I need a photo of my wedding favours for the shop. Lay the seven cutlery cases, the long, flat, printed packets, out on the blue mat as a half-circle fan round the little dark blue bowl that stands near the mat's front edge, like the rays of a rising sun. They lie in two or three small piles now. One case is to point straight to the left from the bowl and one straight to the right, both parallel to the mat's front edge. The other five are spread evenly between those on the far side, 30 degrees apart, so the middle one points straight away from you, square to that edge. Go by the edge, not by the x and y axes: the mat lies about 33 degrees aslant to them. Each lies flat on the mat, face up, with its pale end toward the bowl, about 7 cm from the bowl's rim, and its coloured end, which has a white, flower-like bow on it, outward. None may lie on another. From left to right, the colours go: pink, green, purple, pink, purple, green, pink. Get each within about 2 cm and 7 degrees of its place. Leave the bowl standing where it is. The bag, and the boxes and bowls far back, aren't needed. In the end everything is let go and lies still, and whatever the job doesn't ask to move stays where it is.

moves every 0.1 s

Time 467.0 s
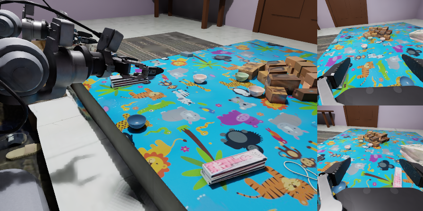C529 R499548390573526563566496425101e374528283 L441552475587528540542501409101e287523421

R506504499499501503472
R513509498498501506472
R526513496496502509480e534513498
R534519495493503513495e547517500
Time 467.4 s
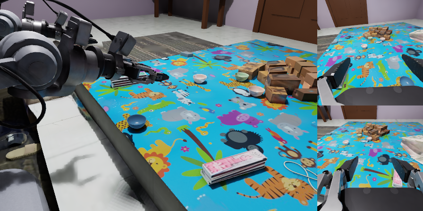C529 R505554389570539560565500424073e384531283 L441552475587528540542501409101e287523421

R544525494490505516500
R550530494489506519500
R552533493489507520500e629477463
R550539492486506520500e641450462
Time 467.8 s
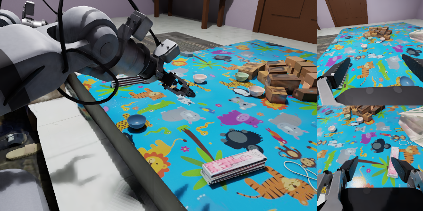C529 R522566388560564548557507418073e419531281 L441552475587528540542501409101e287523421

R548551490484506522500e628446487
R553555485482508521500e614448510
R555552482483509518500e591457527
R549548487486507515500
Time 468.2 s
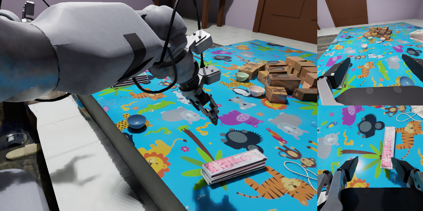C529 R539588385541587528547506412073e459514285 L441552475587528540542501409101e287523421

R543547490488507513500
R541546489488507512500e553470548
R534539490490506510500e543472545
R533529488492505506500
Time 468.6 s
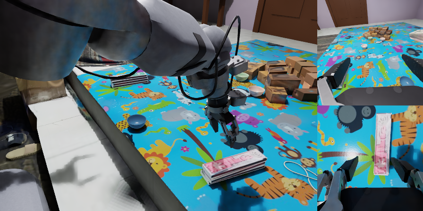C529 R552605384527596512539501408073e478504302 L441552475587528540542501409101e287523421

R522520491495504504500
R513513493496502502500
R507506495
R503502498
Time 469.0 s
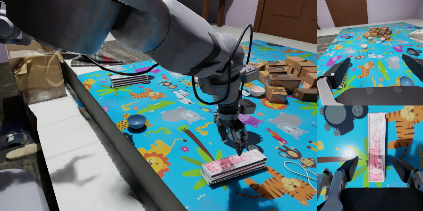C529 R557610382525597508537498407073e482502310 L441552475587528540542501409101e287523421

hold
hold
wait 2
R500508499
R500515498
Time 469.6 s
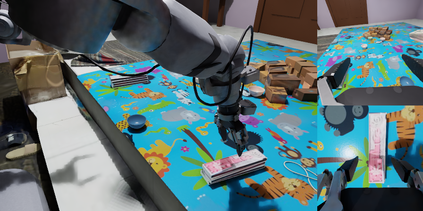C529 R557611382525597508537498407073e482502311 L441552475587528540542501409101e287523421

R500525496
R499531495e503501514
R499527494e504498513
R503518493
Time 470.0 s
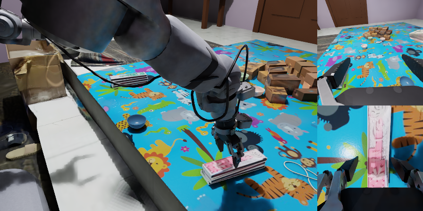C529 R557622381524597508537498407073e483503315 L441552475587528540542501409101e287523421

R504510497
R501508498
R500505498500501500460
R499503497500501501460e503495502
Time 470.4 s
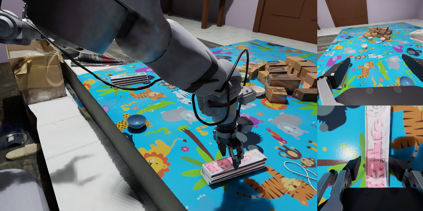C529 R557624381524597508537499407055e483504317 L441552475587528540542501409101e287523421

R499501499500500500460e503494501
R501500499500499499460
R500500499500500500460
R500500499500500500460
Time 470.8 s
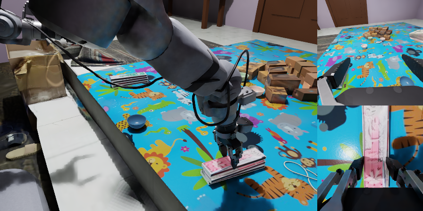C529 R557624381524597508537499407049e483502317 L441552475587528540542501409101e287523421

R499496499
R499491500
R495482502499494501490
R490475506498487501490e509475490
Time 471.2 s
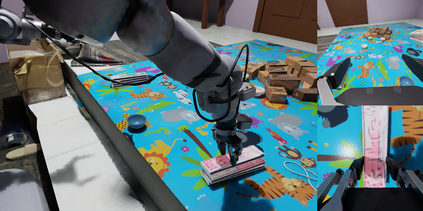C529 R556620381523597508542498409049e484499315 L441552475587528540542501409101e287523421

R483475509498479502490e511470490
R476480509497473503490
R473485508497471503490
R472488508497470502490
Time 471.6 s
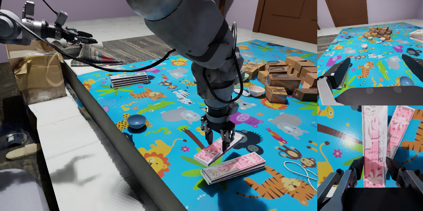C529 R546612385515598512573497432049e489487313 L441552475587528540542501409101e287523421

R473491506498470502490
R471494506499470503490e508474508
R473497506499471502490e508474512
R473499506499470501490
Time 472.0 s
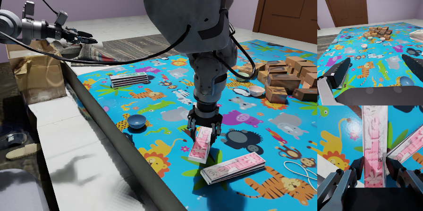C529 R534611388507599515596498471049e492477316 L441552475587528540542501409101e287523421

R471503507501470502490
R471505506501470502490
R472508506502470501490
R472510508503470501490
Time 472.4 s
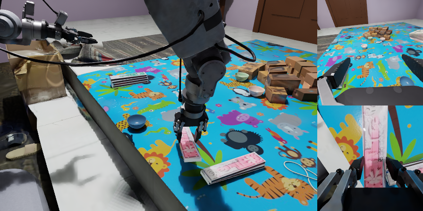C529 R522613391497598519599500516049e493475321 L441552475587528540542501409101e287523421

R472512505503472501490
R474513505503473501490
R479518503503478501490
R483523501502483500490
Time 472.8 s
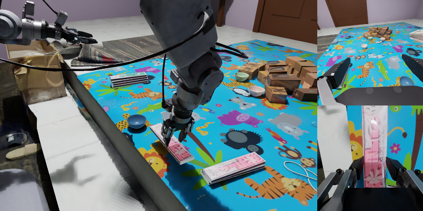C529 R512619394489597522587498550049e493477326 L441552475587528540542501409101e287523421

R490521497501490500490
R494516498500495500490
R500508498
R500503499e499505498
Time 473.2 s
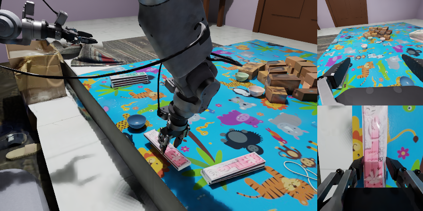C529 R510624394487597522583498556049e492480329 L441552475587528540542501409101e287523421

R501501498e499504496
hold
R500500498
hold
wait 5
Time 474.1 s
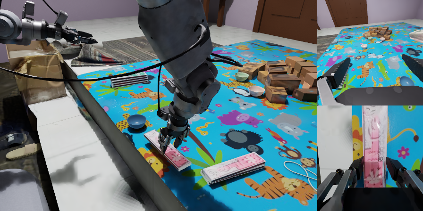C529 R510624394487597522583498556049e492481328 L441552475587528540542501409101e287523421

R501505500
R503509499500501500490
R501513500
R500514501
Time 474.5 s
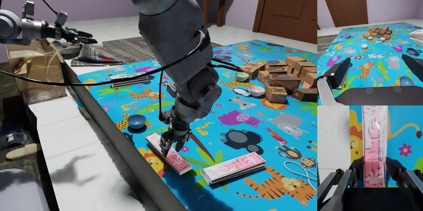C529 R511628393488597521583498555049e492484329 L441552475587528540542501409101e287523421

R499511502
R500508502
R500504503501500500515
R499501503501500500515
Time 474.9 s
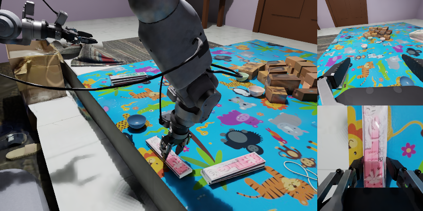C529 R511630393488597522583498555054e491486331 L441552475587528540542501409101e287523421

R499500502500500500512
R499500502
R499500502
R499500503
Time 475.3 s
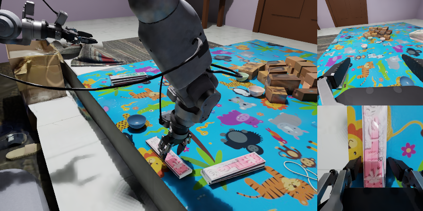C529 R511630393488597521583498555062e491486331 L441552475587528540542501409101e287523421

R499500502
R499495501
R500491500
R504481498500506500500
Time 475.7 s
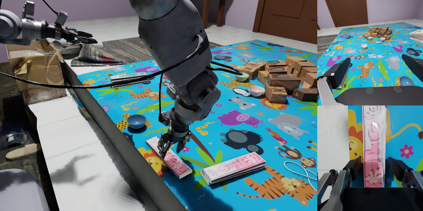C529 R511628393488597522584499554062e491484329 L441552475587528540542501409101e287523421

R507474496499510499500
R512474494498518498511
R514477494498524498511
R514480491499527498507e496495465
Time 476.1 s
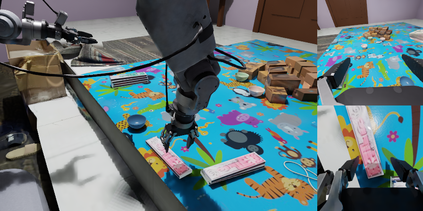C529 R518619389497598520596497526071e492478320 L441552475587528540542501409101e287523421

R516481490500528497500e494499465
R514484492501528498500
R513487491501528498500
R514490490502528497500
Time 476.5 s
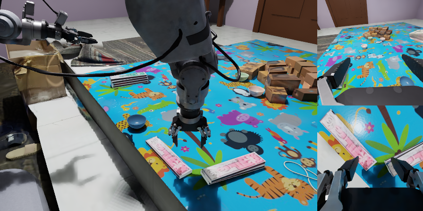C529 R526612385511597519598492483072e489478307 L441552475587528540542501409101e287523421

R513493489503528497500
R513497489504528498500
R514498490504528497500e494505488
R515501488505527497500e495505490
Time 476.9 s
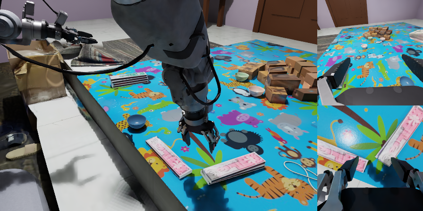C529 R534610381524595518581491443072e486481300 L441552475587528540542501409101e287523421

R515503489506526497500
R516506486506527497500
R514507488507526497500
R511507490506521497500
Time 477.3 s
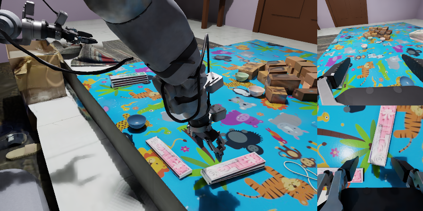C529 R541612376535592516553495416072e484485297 L441552475587528540542501409101e287523421

R509506491505516498500
R506504494504510499500
R505503494502507499500
R503502495500504499500
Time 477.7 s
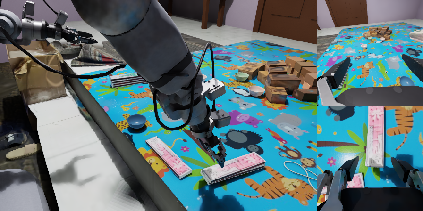C529 R543613374539591516541498409072e483487296 L441552475587528540542501409101e287523421

R501501498
hold
hold
R500508500
R500515500
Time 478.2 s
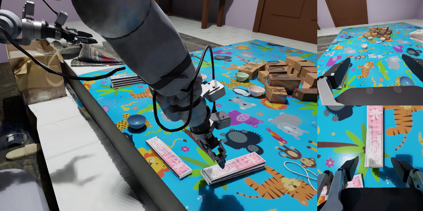C529 R544615374539591515540498408072e483489297 L441552475587528540542501409101e287523421

R499524499
R500529497
R500526496
R500519496
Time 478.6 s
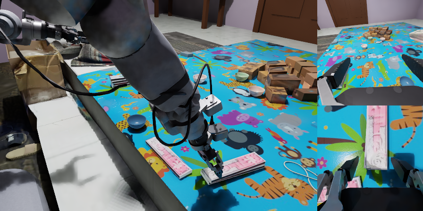C529 R544625374539591515540498408072e483493301 L441552475587528540542501409101e287523421

R501511497
R500508498
R500504499500500500460
R499502499500500500460
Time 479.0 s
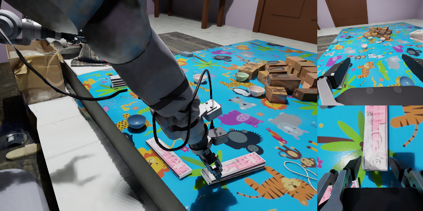C529 R544627374539591515540498408055e483495302 L441552475587528540542501409101e287523421

R499501499500500500460
R499501499500500500460
R499501499500499500460
R499501500500499500460
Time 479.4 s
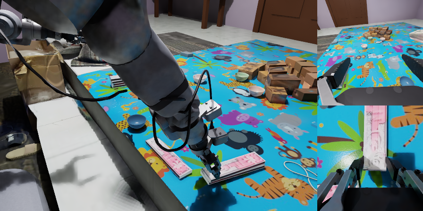C529 R544627374539591516540498408048e483495302 L441552475587528540542501409101e287523421

R499496500
R499491501
R496483512
R494477523501499501490e500497496
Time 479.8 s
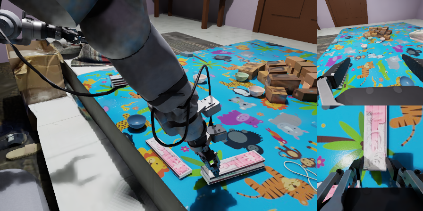C529 R542623375539591515540497409048e483494302 L441552475587528540542501409101e287523421

R486477544503497501490e501503505
R482480555503497501490
R474486564503496502490
R477485567504496501490
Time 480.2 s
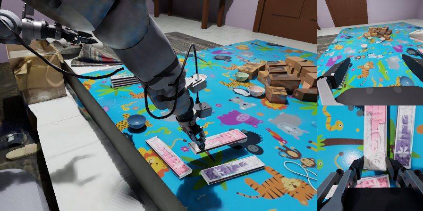C529 R534617396536591519544501410048e484496308 L441552475587528540542501409101e287523421

R478489564503496500490
R478493564503496500490e499518533
R478497565503496501490e496522536
R479502561503497501490
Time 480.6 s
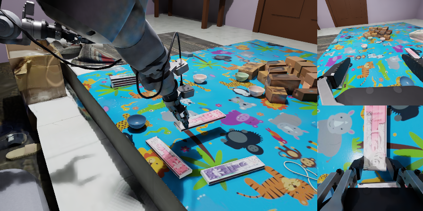C529 R523615422533591525549505413048e484503323 L441552475587528540542501409101e287523421

R479507559502497501490
R479509559502497501490
R481511556502497501490
R482513553502498501490
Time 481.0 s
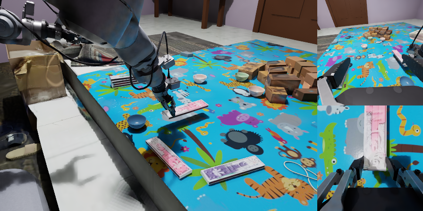C529 R513619447530591529553509416048e480509341 L441552475587528540542501409101e287523421

R487513543501498500490e482518537
R489511535e482515530
R494509521501500501490
R497505514
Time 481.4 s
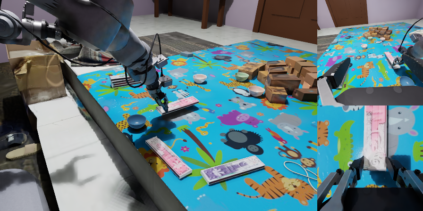C529 R508623460529591531555511417048e474514353 L441552475587528540542501409101e287523421

R502502504
R501500502
hold
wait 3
R502504501
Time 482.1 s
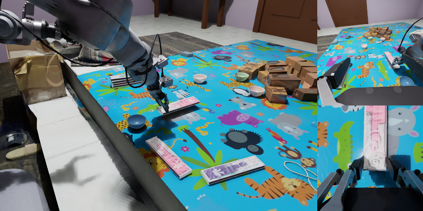C529 R508623461529590531555511417048e473514354 L441552475587528540542501409101e287523421

R503508500
R502513498500499500490
R502516498
R501513497
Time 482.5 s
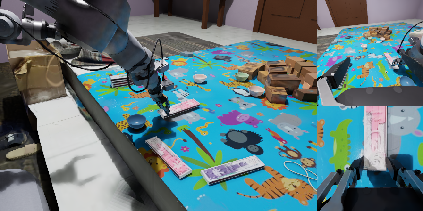C529 R509628461529590532556511418048e472515356 L441552475587528540542501409101e287523421

R500509498
R500505499500500499515
R500502500500500499515
R499501500500500500513
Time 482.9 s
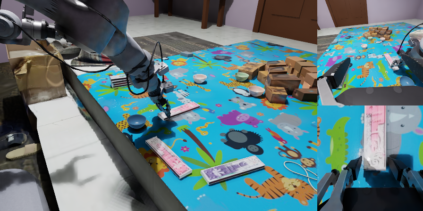C529 R509629461529590532556511418060e471516356 L441552475587528540542501409101e287523421

hold
hold
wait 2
R500495500
R500490499
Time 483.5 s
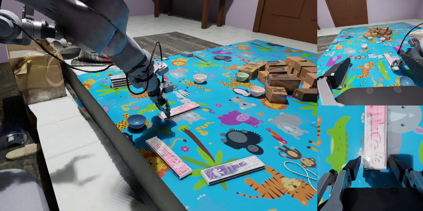C529 R509629460529590532556511418062e472515355 L441552475587528540542501409101e287523421

R505480493
R510471488499501501500
R522471472498502501510
R530474461498503501510e515491461
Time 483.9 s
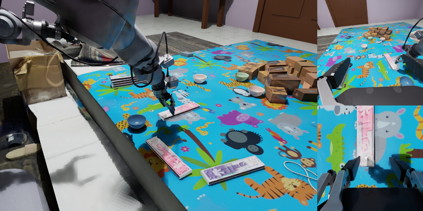C529 R515620451529592528554509416068e477511346 L441552475587528540542501409101e287523421

R536480448497504502507e512492457
R534482448497505503500
R533485448497505502500
R536485449497504501500
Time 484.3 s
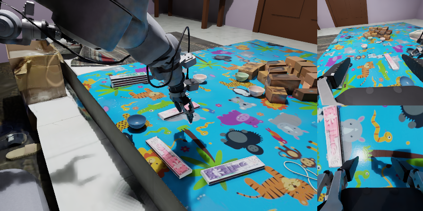C529 R530614428527594521548506412072e482507331 L441552475587528540542501409101e287523421

R537490447497504502500
R538493447497505502500
R539498445497505501500
R540502444496505501500
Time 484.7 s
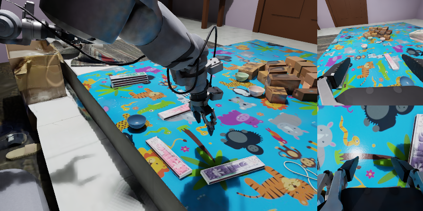C529 R544613407525596516543504410072e484502321 L441552475587528540542501409101e287523421

R539505443496505501500
R537506446496505501500
R531507453496505500500
R527506463497504500500e505490501
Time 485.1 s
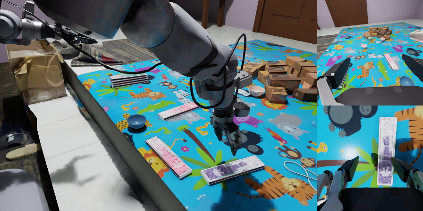C529 R557617388524597510537500407072e485500317 L441552475587528540542501409101e287523421

R517504476e506489503
R514500481
R507499492
R504499496
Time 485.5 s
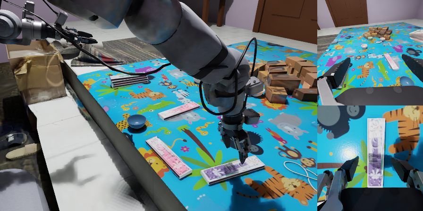C529 R561618382524597508536499407072e486497318 L441552475587528540542501409101e287523421

R502498499
R501498500
R501498500
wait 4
R500507500
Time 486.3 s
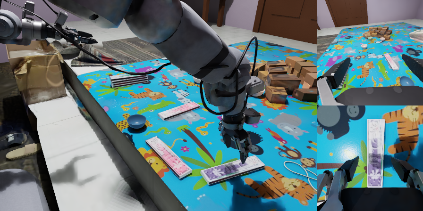C529 R561617382524597508536499407072e486498318 L441552475587528540542501409101e287523421

R501515499
R500525499
R499530496
R499526495
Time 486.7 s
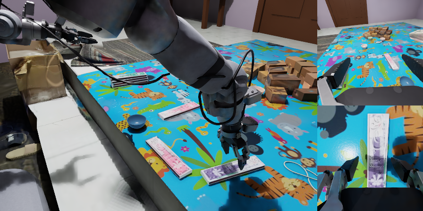C529 R561626383524597509536499407072e485501324 L441552475587528540542501409101e287523421

R500520495e499505517
R501512497e501501514
R502507497
R503502499500501500460
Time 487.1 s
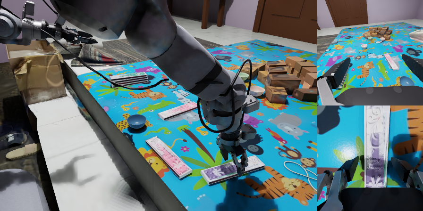C529 R561630382524597508536499407067e484502328 L441552475587528540542501409101e287523421

R501501500500501500460
R500501501500500500460
R500501501500500500460
R500501501500500500460
